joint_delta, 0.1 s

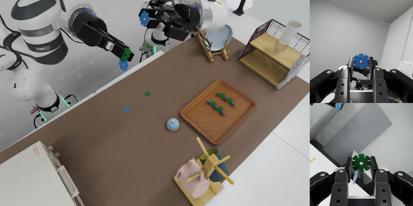R joints 53 -29 -22 -116 -106 148 47, 564 -204 636, 100 6 5, 0 -68 74, 32. L joints -42 13 5 -78 -119 118 88, 547 -115 678, 1 -92 40, -96 11 27, 32. Camera 877 -376 957, -42 36 -83, 65 76 -1

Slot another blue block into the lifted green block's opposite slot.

R500500500500500500500468 L488557493579480537512468
